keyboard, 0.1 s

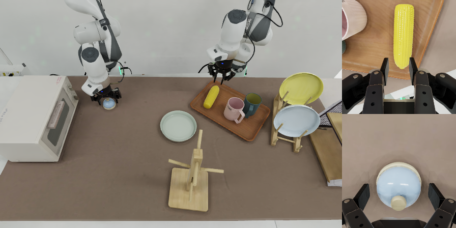R -319 865 705, -1 100 7, -99 1 -16, 87. L 257 731 750, 1 100 3, -90 0 43, 34. Camera 881, 2 81 59, 100 -2 0

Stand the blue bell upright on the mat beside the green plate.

R> x40 L> d13 r5 s4 i1 q3 l2
